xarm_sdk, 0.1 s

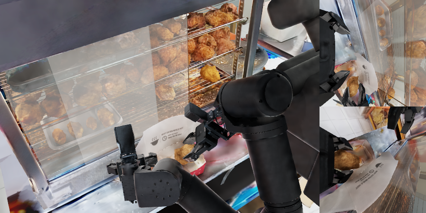R 244 235 92, 38 55 -74, 82 -58 -1, 67. L 257 432 168, 76 -31 -58, -36 -93 2, 107. Camera -325 627 851, 69 -37 -62, -52 -85 -7
right.set_servo_cartesian([243.7, 234.6, 92.0, -179.3, -41.9, 54.2])
right.set_gripper_position(533)
left.set_servo_cartesian([257.0, 432.1, 167.6, 177.8, -54.8, -19.4])
left.set_gripper_position(850)

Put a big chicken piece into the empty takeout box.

right.set_servo_cartesian([245.8, 232.8, 63.8, -180.0, -40.4, 54.7])
right.set_gripper_position(452)
